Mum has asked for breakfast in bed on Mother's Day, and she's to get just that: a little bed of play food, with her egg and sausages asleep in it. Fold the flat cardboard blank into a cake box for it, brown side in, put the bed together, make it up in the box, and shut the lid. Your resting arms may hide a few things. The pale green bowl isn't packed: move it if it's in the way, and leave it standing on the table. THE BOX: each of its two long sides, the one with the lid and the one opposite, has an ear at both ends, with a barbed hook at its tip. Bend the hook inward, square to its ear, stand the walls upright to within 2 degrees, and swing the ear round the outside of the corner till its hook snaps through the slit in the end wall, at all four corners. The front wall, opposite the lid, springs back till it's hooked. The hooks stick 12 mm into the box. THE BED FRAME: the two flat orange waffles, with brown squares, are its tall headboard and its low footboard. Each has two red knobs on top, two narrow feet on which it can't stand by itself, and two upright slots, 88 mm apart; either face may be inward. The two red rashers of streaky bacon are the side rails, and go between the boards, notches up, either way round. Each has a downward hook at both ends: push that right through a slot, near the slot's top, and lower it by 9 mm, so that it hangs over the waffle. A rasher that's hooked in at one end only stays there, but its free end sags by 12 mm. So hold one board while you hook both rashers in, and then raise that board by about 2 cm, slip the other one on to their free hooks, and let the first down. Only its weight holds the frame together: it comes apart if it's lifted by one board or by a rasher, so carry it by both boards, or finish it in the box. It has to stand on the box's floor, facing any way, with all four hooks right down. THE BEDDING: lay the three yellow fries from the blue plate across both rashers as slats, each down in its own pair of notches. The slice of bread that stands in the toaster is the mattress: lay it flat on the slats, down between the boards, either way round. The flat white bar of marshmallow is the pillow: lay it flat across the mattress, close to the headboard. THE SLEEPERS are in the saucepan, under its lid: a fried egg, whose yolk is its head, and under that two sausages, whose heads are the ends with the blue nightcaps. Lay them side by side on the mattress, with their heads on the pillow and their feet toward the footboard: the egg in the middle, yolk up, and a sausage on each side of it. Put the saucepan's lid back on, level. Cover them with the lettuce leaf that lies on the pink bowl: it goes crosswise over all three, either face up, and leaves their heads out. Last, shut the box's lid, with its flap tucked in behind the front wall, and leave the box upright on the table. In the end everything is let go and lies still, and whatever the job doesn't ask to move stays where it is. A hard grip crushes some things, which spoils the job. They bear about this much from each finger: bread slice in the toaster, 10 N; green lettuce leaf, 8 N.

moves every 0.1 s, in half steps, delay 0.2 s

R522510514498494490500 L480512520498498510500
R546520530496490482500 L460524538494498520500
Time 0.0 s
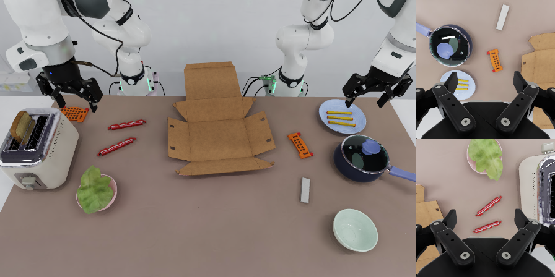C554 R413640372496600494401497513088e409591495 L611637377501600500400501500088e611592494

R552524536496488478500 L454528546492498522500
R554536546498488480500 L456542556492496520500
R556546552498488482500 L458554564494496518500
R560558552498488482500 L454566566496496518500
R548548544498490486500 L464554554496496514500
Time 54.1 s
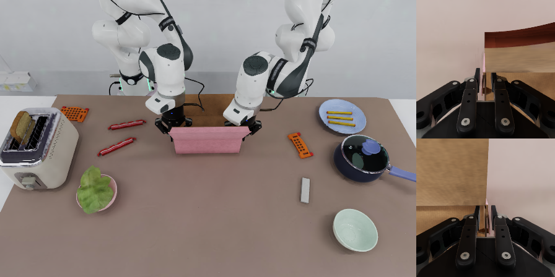C554 R472705395499598480400498498020e418591500 L535705397500600500400500497020e598595489

hold
R502502496
R502502496
R502500496500500498521 L502500498500502500522
R502502496500500498521 L502500498500502500522
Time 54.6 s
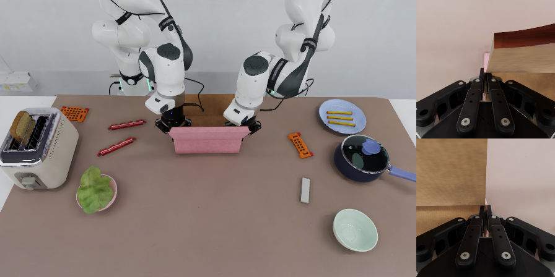C554 R472705395498598480400498498007e418591500 L535705397499600500400499496007e598595489

R502502496500500498521 L502500498500502500521
R502500496500500498510 L502500498500502500509
R502500496
hold
hold
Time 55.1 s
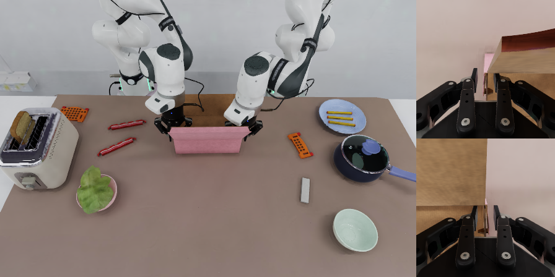C554 R472705395498598480400498498028e418591500 L535705397499600500400499496029e598595489

hold
R504502500
R504502500
R504502502
R504468508 L500466500
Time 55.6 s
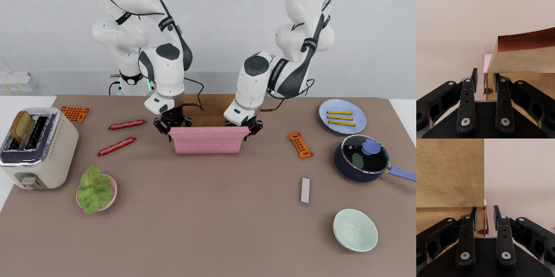C554 R471705394499598480400498498028e418590501 L535705397499600500400499497029e598594489

R504434514 L500434500
R490408526504508498500 L516404506500496500500
R472390536506516500500 L532384512500494500500
R448406544508522500500 L560412518500492500500
R432430548510526500500 L580444522502490500500
R422454548512530500500 L594478524502488498500
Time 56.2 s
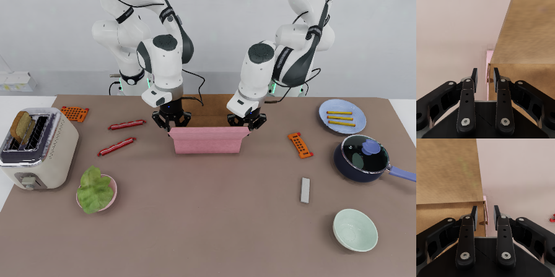C554 R470693396499598482400500506028e418590507 L539692396499600498400499495029e600593495

R442476540510522500500 L574500522504490498500
R436488542510524498500 L572512522504490500500
R428496546510528498500 L574518520504490500500
R412496550512534500500 L586522516504490500500
R428494542508526500500 L566516512502492502500
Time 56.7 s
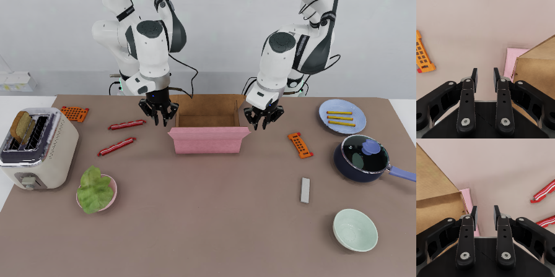C554 R458688401498599488402500520028e418589516 L553690399501600498401501489029e602591504

R426492544508528500500 L566518510500492502500
R422494548508530500500 L568520510500492502500
R410498554510534500500 L578526510500490502500
R428496546508526500500 L562518510500492502500
R428498548508528500540 L562522510500492502535
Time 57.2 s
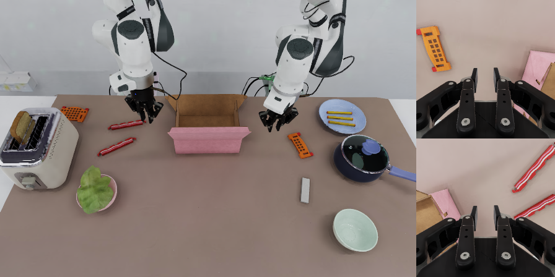C554 R444688405496600494407499537028e417590520 L568694400502600500401502484029e604590507

R426500550508530498540 L564524510500492502535
R414502554510534498540 L574528510498492502534
R430500548508528498540 L560522508498492502521
R428500550508528498534 L562526508498492502509
R428500552508530498522 L564530510500492502500
